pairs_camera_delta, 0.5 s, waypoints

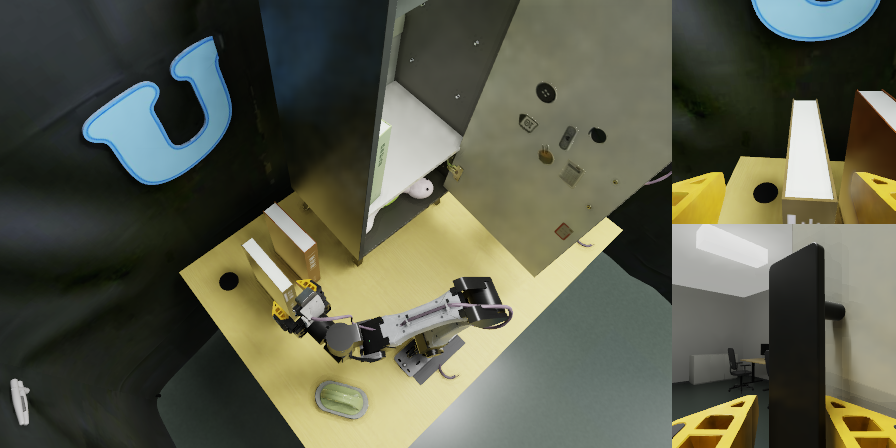R 562 -72 869, -6 57 -82, -100 -7 3, 29. L -109 165 1006, -71 -62 33, 70 -63 33, 65. Camera 1264, 0 -45 -89

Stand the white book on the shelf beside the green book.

R: grip=+1 | L: position x=+7 y=-8 z=+3 rotation rx=+0.3 ry=+1.9 rz=+3.4 grip=+1
